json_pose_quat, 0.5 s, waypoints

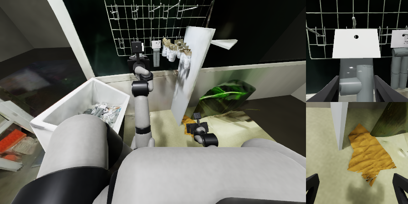R 419 -249 313, 73 -14 -66, -1 -98 20, 89. L 587 139 733, 98 11 14, 11 -99 0, 40. Base. Camera 63 61 918, 70 0 -71, 0 -100 0
{"right": {"position": [0.419, -0.249, 0.313], "rotation": [0.093, 0.911, 0.036, 0.399], "gripper": 0.089}, "left": {"position": [0.587, 0.139, 0.733], "rotation": [0.042, -0.653, -0.038, -0.755], "gripper": 0.040}, "base": [0.000, 0.000, 0.000]}

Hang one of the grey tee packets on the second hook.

{"right": {"position": [0.420, -0.249, 0.313]}, "left": {"position": [0.603, 0.143, 0.757], "rotation": [0.049, -0.584, -0.065, -0.808], "gripper": 0.035}}
